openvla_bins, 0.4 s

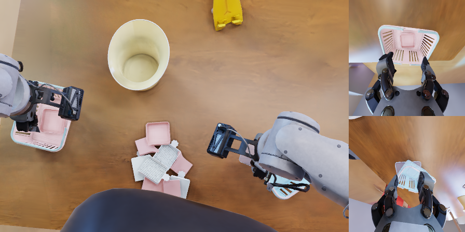R 194 92 923, 0 17 98, 38 -91 16, 52. L -314 -7 945, 0 18 98, -12 98 -18, 69. Camera 1055, 0 -18 -98

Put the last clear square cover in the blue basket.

173 134 122 126 136 165 75 128 128 128 128 128 128 146
